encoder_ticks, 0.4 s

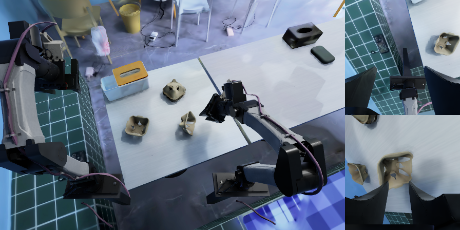R joints 14 74 44 -25 -17 42, 274 -166 109, 47 42 -78, -23 -79 -56, 36. L joints 12 86 110 -88 5 9, 270 357 309, 44 1 -90, 4 -100 0, 87. Camera -142 -7 858, 49 -2 -87, -1 -100 1
2206,2887,2549,1767,1856,2522,36,2183,3026,3295,1044,2100,2148,87

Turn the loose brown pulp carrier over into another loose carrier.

2278,2895,2544,1797,1894,2580,36,2183,3026,3295,1044,2100,2148,87
